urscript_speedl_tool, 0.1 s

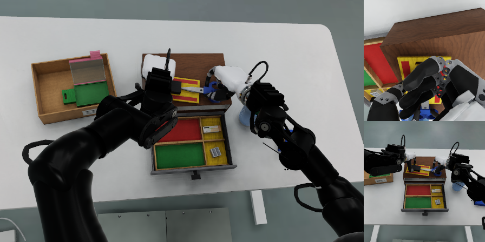R 202 802 401, -70 71 4, 5 0 100, 21, tips -45 123 183, -48 167 202, -49 123 148, -68 130 138, -87 137 128. L 94 800 404, 38 93 -3, 6 0 100, 32, tips 36 109 189, 39 178 200, 43 125 148, 65 130 140, 85 134 133. Camera 911, 15 92 35, 99 -17 0

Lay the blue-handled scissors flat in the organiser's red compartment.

speedl(in_tool([-0.015, 0.006, -0.041, -0.02, -0.03, -0.01]), a=5) # right
rq_move(255) # right
set_thumb([0.000, 0.000, 0.000]) # right
set_index([0.000, 0.000, 0.000]) # right
set_middle([0.000, 0.000, 0.000]) # right
set_ring([0.000, 0.000, 0.000]) # right
set_little([0.000, 0.000, 0.000]) # right
speedl(in_tool([-0.022, -0.002, 0.009, 0.00, 0.00, 0.00]), a=5) # left
rq_move(255) # left
set_thumb([0.001, 0.009, 0.000]) # left
set_index([0.000, 0.000, 0.000]) # left
set_middle([0.000, 0.000, 0.000]) # left
set_ring([0.000, 0.000, 0.000]) # left
set_little([0.000, 0.000, 0.000]) # left
